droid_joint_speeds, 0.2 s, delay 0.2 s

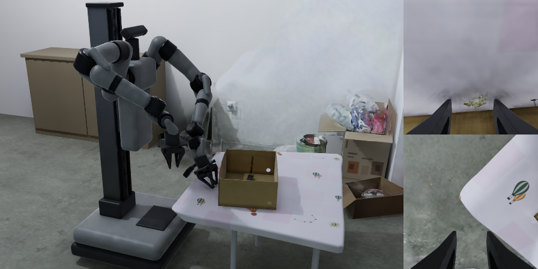R joints -74 84 -88 -111 -23 -22 -55, 310 -310 170, 1 0 -100, 71 71 1, 27. L joints -52 5 -95 -81 -71 5 -59, 409 -113 13, 51 -5 -86, 9 100 0, 37. Camera 917 -1654 830, -32 88 -34, 94 34 0

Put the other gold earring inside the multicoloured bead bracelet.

[0.00, 0.00, 0.00, 0.00, 0.00, 0.00, 0.00, 0.68, 0.01, 0.01, 0.00, -0.01, -0.02, 0.01, 0.02, 1.00]
